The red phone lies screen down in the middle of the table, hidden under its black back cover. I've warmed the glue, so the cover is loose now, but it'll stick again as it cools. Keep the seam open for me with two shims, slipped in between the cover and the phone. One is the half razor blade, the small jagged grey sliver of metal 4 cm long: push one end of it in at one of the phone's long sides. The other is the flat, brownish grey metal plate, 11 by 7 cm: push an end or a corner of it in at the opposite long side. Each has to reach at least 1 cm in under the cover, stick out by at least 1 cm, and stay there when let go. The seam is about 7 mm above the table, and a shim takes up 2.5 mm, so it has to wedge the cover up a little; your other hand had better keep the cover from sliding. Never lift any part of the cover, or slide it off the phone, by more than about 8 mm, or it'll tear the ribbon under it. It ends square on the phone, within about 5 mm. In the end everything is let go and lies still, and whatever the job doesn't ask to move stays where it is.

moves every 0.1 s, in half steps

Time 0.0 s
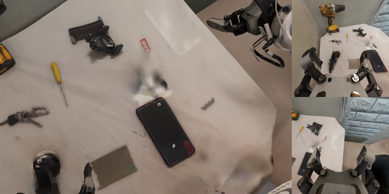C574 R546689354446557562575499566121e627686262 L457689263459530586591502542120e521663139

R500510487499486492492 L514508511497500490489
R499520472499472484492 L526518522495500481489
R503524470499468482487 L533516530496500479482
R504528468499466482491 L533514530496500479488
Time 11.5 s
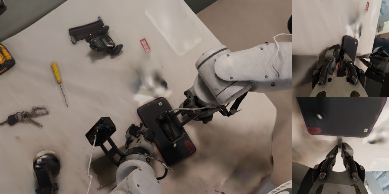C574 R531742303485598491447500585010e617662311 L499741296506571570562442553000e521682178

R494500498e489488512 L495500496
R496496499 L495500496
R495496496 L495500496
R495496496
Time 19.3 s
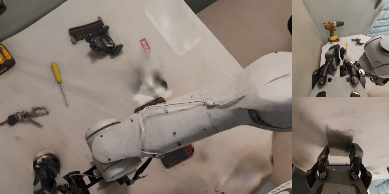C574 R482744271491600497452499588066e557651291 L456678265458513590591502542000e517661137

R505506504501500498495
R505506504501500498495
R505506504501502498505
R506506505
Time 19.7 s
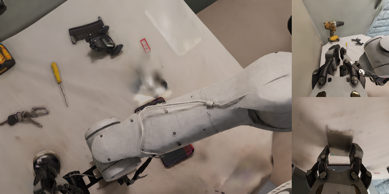C574 R482744271492600497452499588066e557651291 L456678265458513590591502542000e517661137

R505506504
R505506504
R505506504
R505506504
R505506504
R506506505
R506506505
R505506504
R505506504
R506506505
R506506505
R505500504
R505494504
R518488519500496500500
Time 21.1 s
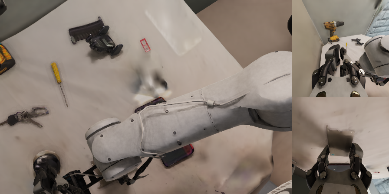C574 R483743272492600497452499588066e558651292 L456678265458513590591502542000e517661137

R528484529499492502500
R527488531499494502500
R520496523499496502500
R518500516
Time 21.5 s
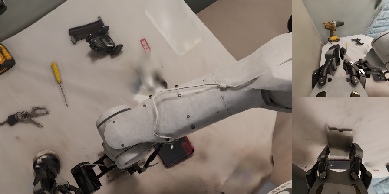C574 R488742277491600496449499586066e563650299 L456678265458513590591502542000e517661137

R518502516500496500500
R515502514
R513502512
R512502511
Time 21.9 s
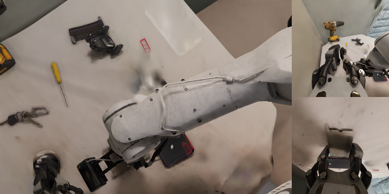C574 R490742279491600496447499585066e566650302 L456678265458513590591502542000e517661137

R512502511502498501500
R511502508
R510504507
R505502504
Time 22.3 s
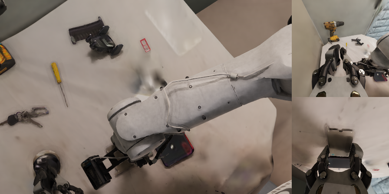C574 R492743281491599496447498585066e567650303 L456678265458513590591502542000e517661137

R503500502
hold
hold
hold
R506502505
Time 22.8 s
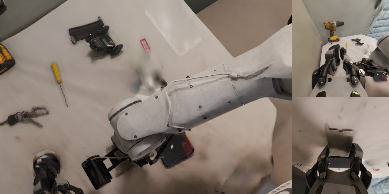C574 R492743281491599496447498585066e568650304 L456678265458513590591502542000e517661137

R511504508
R508504506
R505502504
R505500504501498498500
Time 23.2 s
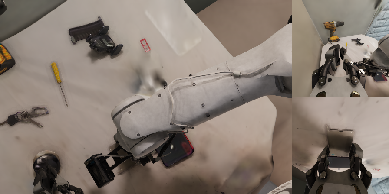C574 R494743282491600496447498584066e569650305 L456678265458513590591502542000e517661137

R506500505501500496500
R505498504
R504498501502500497500
R504496501
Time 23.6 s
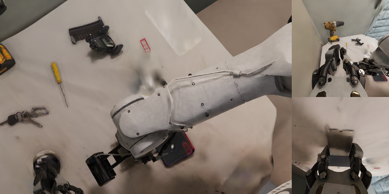C574 R495743283493600498447498585066e568649305 L456678265458513590591502542000e517661137

R503498500502498497500
R504498501501498496500
R504500501501500496500
hold
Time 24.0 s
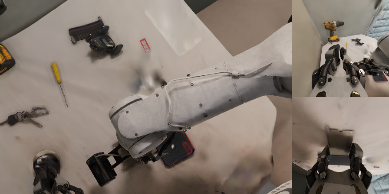C574 R496743283496600499446499584066e568649304 L456678265458513590591502542000e517661137

hold
hold
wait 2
R500500500501500498514 L513526512488496489500
R500500500501500498513 L525552524479494479500
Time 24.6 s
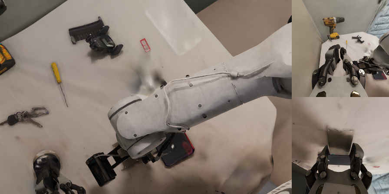C574 R496743283496600499446499584074e567649304 L457683266457521588590500544000e518662139

R500500500500500500509 L521528521488498486500
R502486501 L521528521490498487500
R502474501 L525550524480496480500
R497478500 L521536521486498485500
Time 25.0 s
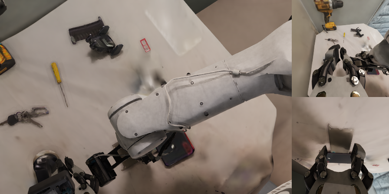C574 R496740283497600499446499584078e569648306 L462691270459536584589495546000e518667144

R518476513494500511500 L519532522488496486500
R541470526488502519500 L525554524482494481500
R537476528492502514500 L522538524488498486500
R536484525492502514500 L520540523486498485500
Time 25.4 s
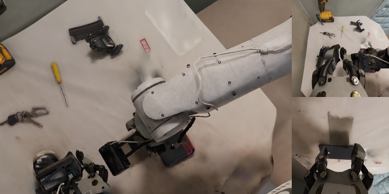C574 R502735286486599493447499585078e581646314 L466700274461549578587491549000e518672150

R542488524489502522500 L523556523482496481500
R541494529491502516500 L522544524486496485500
R540498523489502514500 L520546523486496485500
R540498523488502519500 L523558523483496482500
